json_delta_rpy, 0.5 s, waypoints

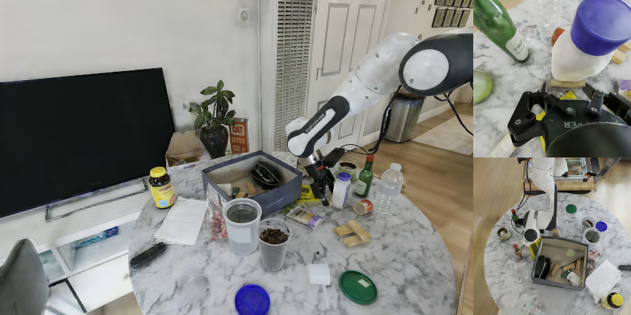R 534 -180 9, -53 -7 -85, -13 99 1, 89. Camera 247 571 577, 66 -60 -45, -69 -72 -5

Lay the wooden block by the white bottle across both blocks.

{"arm": {"position": {"x": -1.1, "y": 0.7, "z": 3.4}, "rotation": {"roll": -0.1, "pitch": 0.1, "yaw": -0.2}}}
